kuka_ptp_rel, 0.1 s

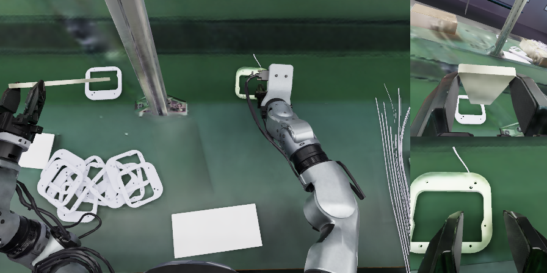R joints -79 -34 68 50 94 21 -19, 465 -157 19, 76 -3 -65, -4 -100 0, 35. L joints -39 40 50 -18 -49 76 -9, 357 302 217, 99 -10 -11, -6 -95 31, 44. Camera 151 13 700, 26 -3 -97, 3 -100 3

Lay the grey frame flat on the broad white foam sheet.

R: PTP_REL {A1 0.02, A2 0.16, A3 0.04, A4 0.23, A5 -0.05, A6 -0.10, A7 0.09}
R: GRIP(34.0)
L: GRIP(0.0)
